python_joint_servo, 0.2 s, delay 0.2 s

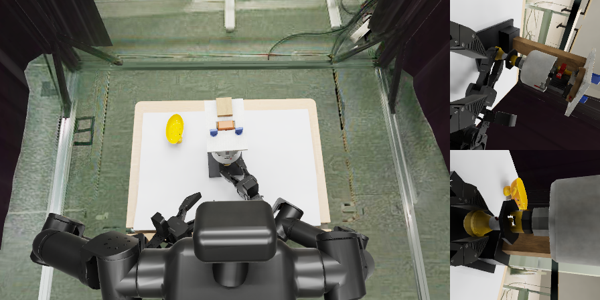R joints -6 -30 62 -80 -24 -24 -20, 416 -8 52, 82 52 -25, 53 -85 0, 44. L joints -38 60 -126 -112 38 -54 42, 239 67 161, 73 -63 -25, -52 -76 38, 62. Camera 3 16 1334, 34 -1 -94, -2 -100 1
right.servo_j([-0.107, -0.524, 1.090, -1.396, -0.423, -0.411, -0.343])
right.gripper.move(0.044)
left.servo_j([-0.669, 1.045, -2.208, -1.962, 0.669, -0.937, 0.725])
left.gripper.move(0.062)

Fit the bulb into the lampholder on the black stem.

right.servo_j([-0.098, -0.531, 1.091, -1.433, -0.434, -0.380, -0.360])
right.gripper.move(0.032)
left.gripper.move(0.063)
